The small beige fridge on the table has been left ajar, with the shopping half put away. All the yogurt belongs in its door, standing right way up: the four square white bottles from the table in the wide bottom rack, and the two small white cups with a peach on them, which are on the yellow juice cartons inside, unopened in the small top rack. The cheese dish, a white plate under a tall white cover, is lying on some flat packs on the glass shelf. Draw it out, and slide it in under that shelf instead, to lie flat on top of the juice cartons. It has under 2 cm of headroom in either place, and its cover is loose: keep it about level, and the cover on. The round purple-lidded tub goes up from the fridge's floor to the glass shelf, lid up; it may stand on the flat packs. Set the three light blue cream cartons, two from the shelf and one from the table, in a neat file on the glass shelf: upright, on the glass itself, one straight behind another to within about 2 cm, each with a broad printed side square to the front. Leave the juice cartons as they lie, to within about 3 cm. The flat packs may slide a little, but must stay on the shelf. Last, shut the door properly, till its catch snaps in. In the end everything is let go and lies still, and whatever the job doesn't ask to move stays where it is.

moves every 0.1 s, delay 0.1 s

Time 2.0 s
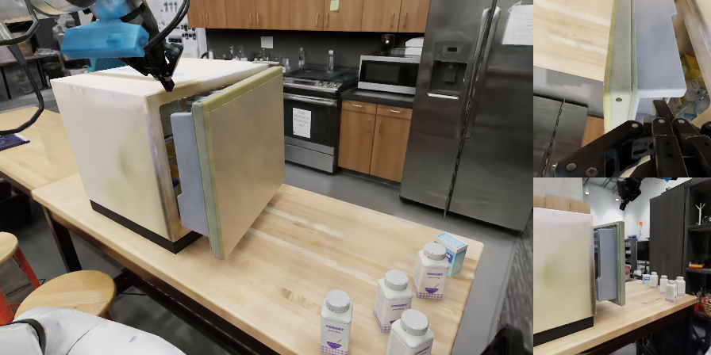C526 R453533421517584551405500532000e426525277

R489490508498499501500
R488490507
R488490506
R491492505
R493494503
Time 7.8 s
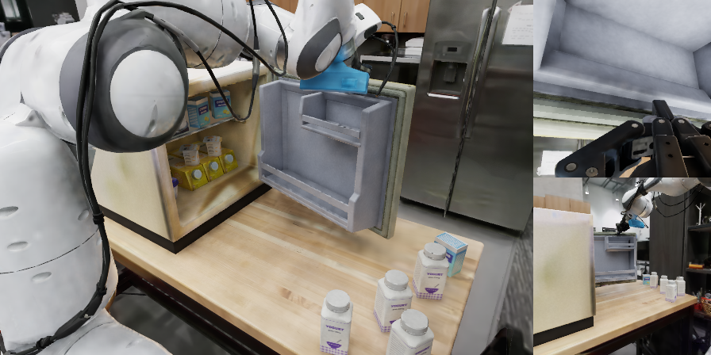C526 R549548468529567568409497541000e458515332

R543493541507500493500
R542493543507500493500
R542493545507500493500
R540493545507500493500
R538492546507500493500
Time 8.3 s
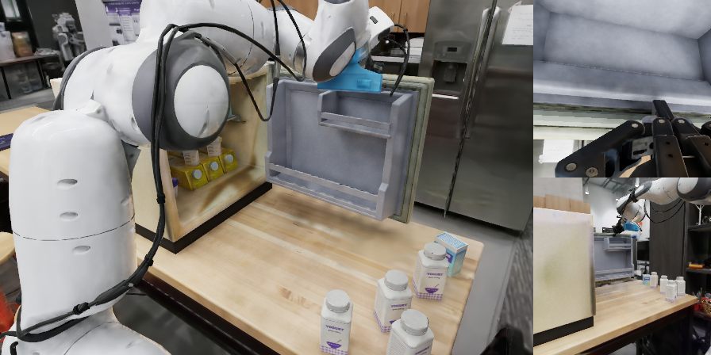C526 R561548482531562572409497541000e467522347

R534492545507500493500
R530491542507500493500
R527491537507500494500
R522490527506500495500
R519490522506501495500
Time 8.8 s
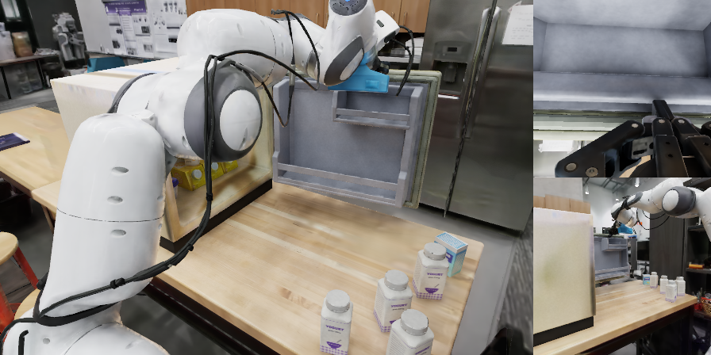C526 R569549496533557575409499541000e474531359

R517489519505501496500
R514489517505501496500
R513490515505501497500
R513491514505501497500
R512492513505501497500
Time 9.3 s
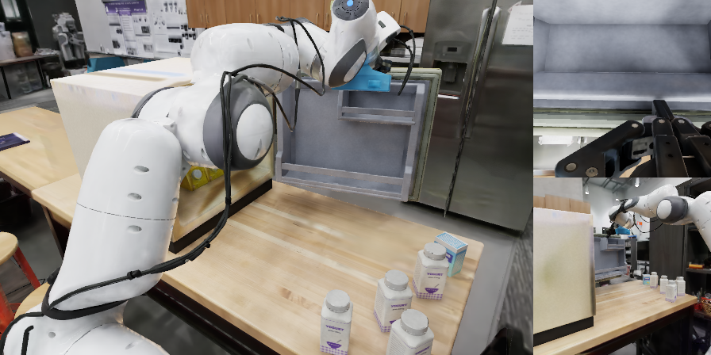C526 R572548501534555576409499541000e477536364

R512492512504501497500
R512492512504501497500
R510492509504501498500
R509492506503501498500
R508492503503501498500
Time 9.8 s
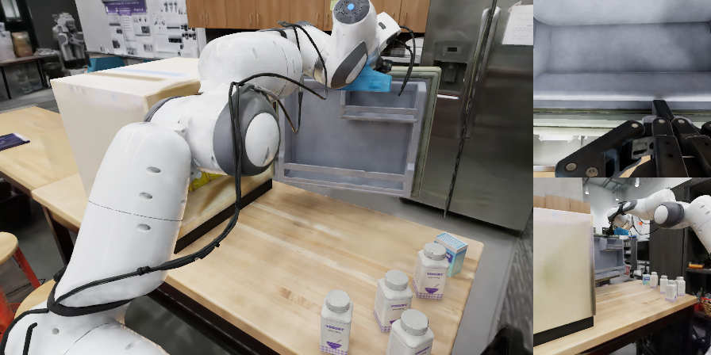C526 R573548505535553577409499542000e479540367

R507492502503501498500
R506492501502501498500
R506492501
R505493501
R504496500
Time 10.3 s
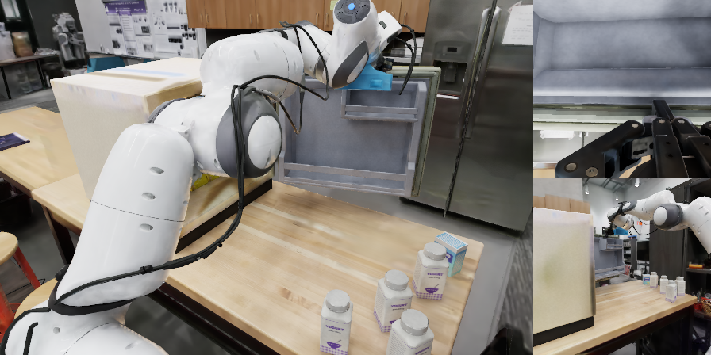C526 R574547506536552578409500542000e480541368

R503498500
hold
hold
hold
hold
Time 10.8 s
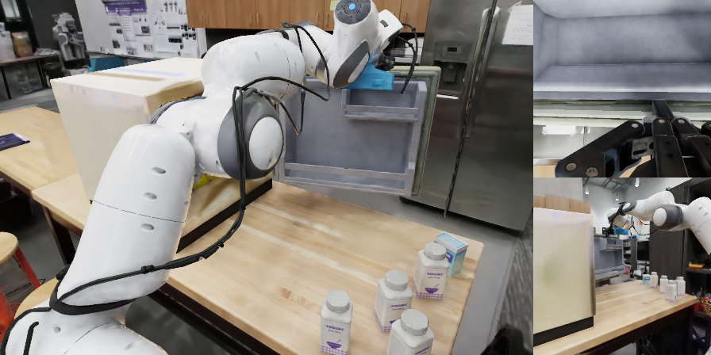C526 R575546506537550578410500543000e480541368

hold
R494493488500499500540
R488486476500499500540
R487487476500499500540
R481490464499497501540
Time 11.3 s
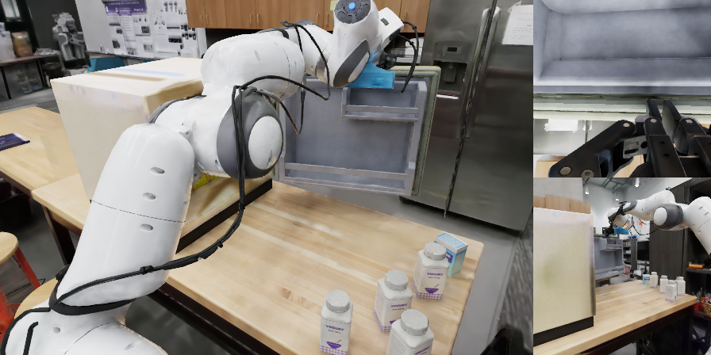C526 R576543504538549579410500543015e480540367

R476494455498496501540
R473498446497494501538
R474502451497495500530
R473510449497493500521
R473520447497492500513
